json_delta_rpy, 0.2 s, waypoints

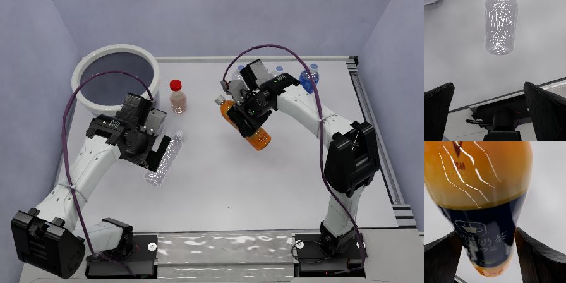R 343 -76 141, 21 33 -92, 77 -64 -5, 61. L 215 243 177, 34 -7 -94, -39 -92 -8, 86. Camera -168 46 964, 49 -1 -87, -1 -100 0

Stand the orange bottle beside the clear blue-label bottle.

{"right": {"position": {"x": 22.3, "y": -27.4, "z": 20.7}, "rotation": {"roll": 6.0, "pitch": -4.1, "yaw": -0.1}, "grip": 0.52}, "left": {"position": {"x": -2.2, "y": -4.5, "z": -7.6}, "rotation": {"roll": 1.5, "pitch": 2.3, "yaw": -2.6}}}
